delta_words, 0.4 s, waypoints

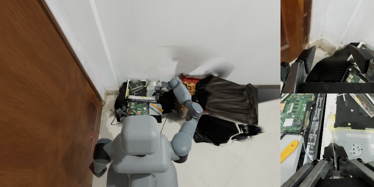R 96 1366 700, -65 76 -4, -6 0 100, 4. L -234 1268 546, -46 31 83, 80 -27 54, 65. Camera 1631, -2 88 47, 100 2 0

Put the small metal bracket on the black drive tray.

R left 109 away 69 tipaway 1 cw 26 tipleft 4 close 4 L right 0 tipaway 0 close 1
